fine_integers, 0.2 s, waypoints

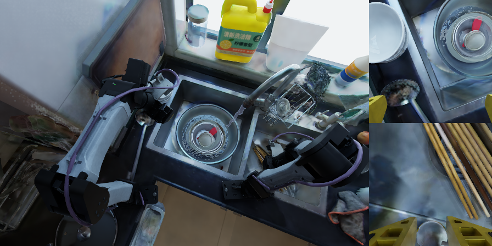R 88 -383 105, -9 4 -100, -9 -99 -4, 27. L 306 102 373, 28 -30 -91, -71 -70 1, 94. Camera -6 16 969, 37 -1 -93, -6 -100 -1
8752,-38305,10500,-30953,1436,1389,2681,30565,10247,37289,26917,-11191,5750,9416

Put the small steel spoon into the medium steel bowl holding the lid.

11928,-34042,16153,-29654,-142,-1037,2344,30565,10246,37289,26903,-11194,5734,9413
